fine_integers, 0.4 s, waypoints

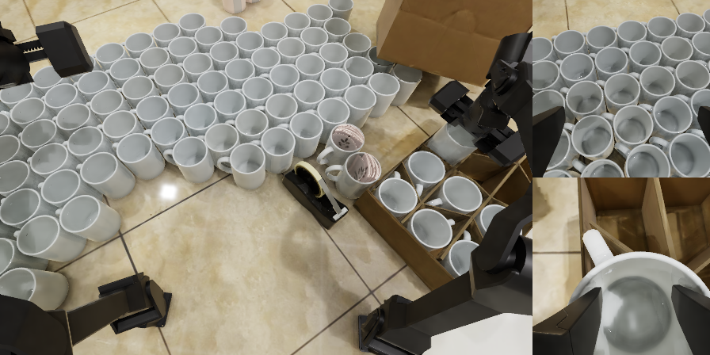R 415 -402 152, 33 -38 -87, -76 -65 -1, 48. L 322 381 336, 66 32 -68, 44 -90 0, 86. Camera 32 0 642, 42 4 -91, 10 -99 1
41511,-40237,15224,25881,-11846,6976,4767,32222,38105,33631,-26524,-6094,-11660,8600

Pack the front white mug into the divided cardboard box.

41563,-40260,13324,25875,-11855,6996,7862,32209,38100,33632,-26527,-6094,-11654,8600
